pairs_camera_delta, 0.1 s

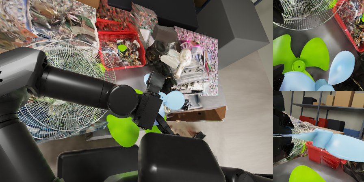R 89 117 748, -56 -79 26, -8 36 93, 4. L -20 57 695, -22 0 97, 89 41 20, 82. Camera 923, 35 -31 -88

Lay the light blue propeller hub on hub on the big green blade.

R: position x=-36 y=+15 z=+20 rotation rx=-0.2 ry=+0.0 rz=+1.6 grip=-4 | L: position x=+0 y=+0 z=+0 rotation rx=+0.1 ry=+0.0 rz=+0.0
